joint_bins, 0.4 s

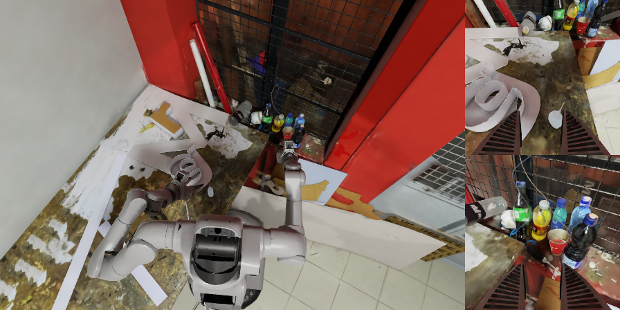R joints -70 -12 3 -126 6 -76 4, 604 -281 197, 75 0 -66, 6 -100 7, 55. L joints 103 38 -26 -160 -98 78 44, 338 160 247, 57 -31 -76, -43 -90 4, 62. Camera -183 -50 1529, 47 3 -88, 7 -100 1

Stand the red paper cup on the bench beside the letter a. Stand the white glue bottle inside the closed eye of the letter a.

166 119 114 184 136 137 125 88 94 198 170 150 87 99 147 106
